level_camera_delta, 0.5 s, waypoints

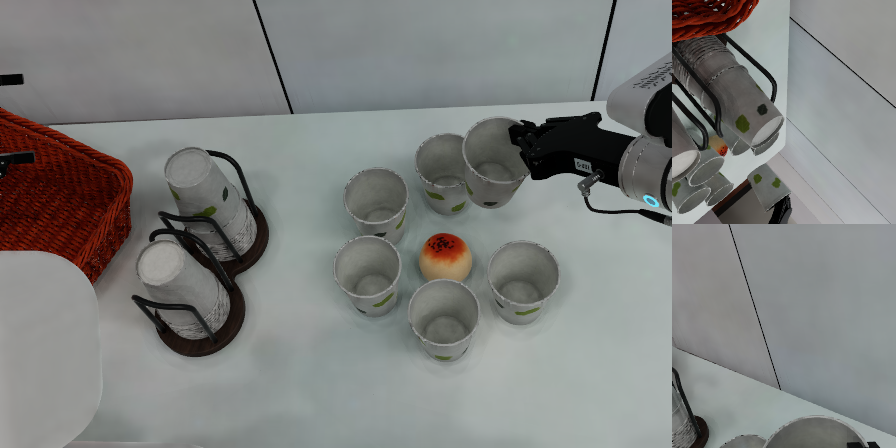R 89 630 436, -60 48 64, 78 16 60, 3. L -365 499 407, 91 34 25, 5 -67 74, 62. Camera 806, -13 87 48, 99 15 0

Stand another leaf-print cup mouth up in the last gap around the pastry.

R524558500489514487497 L487501495500500500501
